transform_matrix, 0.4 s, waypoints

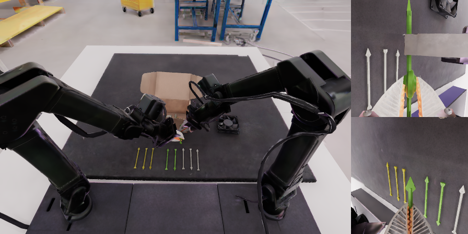R 259 -26 104, 1 68 -73, -4 -73 -68, 2. L 221 -16 102, 29 -71 -65, 0 -68 74, 9. Camera -220 2 629, 72 0 -69, 0 -100 0
right matrix: 0.999 -0.044 0.014 0.259 -0.042 -0.729 0.683 -0.026 -0.020 -0.683 -0.730 0.104; gripper: 0.002
left matrix: 0.958 -0.005 0.288 0.221 0.209 -0.676 -0.707 -0.016 0.198 0.737 -0.646 0.102; gripper: 0.009

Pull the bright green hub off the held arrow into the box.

right matrix: 0.999 -0.045 0.011 0.258 -0.040 -0.732 0.680 -0.027 -0.023 -0.680 -0.733 0.102; gripper: 0.000
left matrix: 0.958 -0.004 0.287 0.175 0.208 -0.679 -0.704 -0.013 0.198 0.734 -0.650 0.101; gripper: 0.000
